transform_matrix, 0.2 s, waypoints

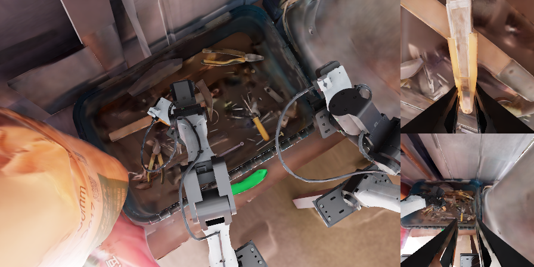R 248 -150 1171, 70 0 -71, 0 -100 0, 34. L 399 92 737, 11 9 -99, 48 -88 -2, 27. Camera 164 174 2222, 13 -8 -99, -52 -85 0
right matrix: 0.715 -0.002 0.700 0.248 -0.002 -1.000 0.000 -0.150 0.700 -0.001 -0.715 1.171; gripper: 0.034
left matrix: 0.870 0.479 0.113 0.399 0.472 -0.877 0.089 0.092 0.142 -0.024 -0.990 0.737; gripper: 0.027

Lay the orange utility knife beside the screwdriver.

right matrix: 0.714 -0.002 0.700 0.248 -0.002 -1.000 0.000 -0.150 0.700 -0.001 -0.715 1.171; gripper: 0.035
left matrix: 0.888 0.444 0.119 0.396 0.438 -0.896 0.069 0.080 0.137 -0.009 -0.990 0.792; gripper: 0.000
